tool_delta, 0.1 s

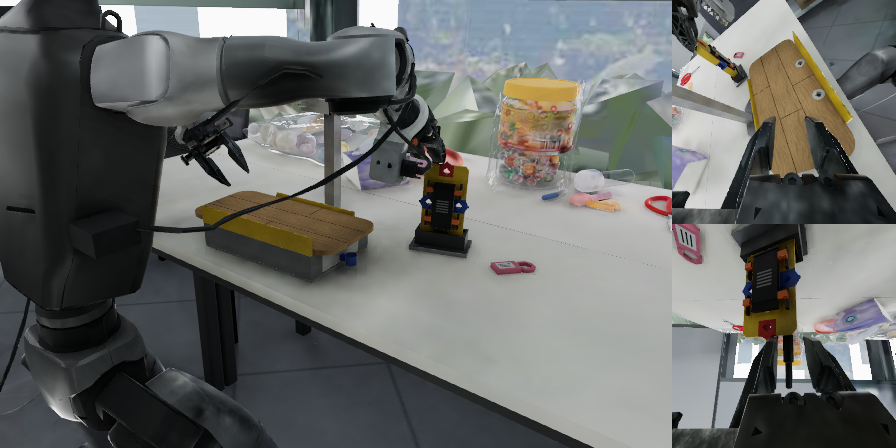R 141 216 781, 49 67 55, -76 2 65, 27. L -156 253 811, 66 60 -45, -74 41 -53, 31. Camera 359, 0 38 92, 100 0 0

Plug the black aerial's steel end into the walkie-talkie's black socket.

R495499498501498501501 L500500500500500500501
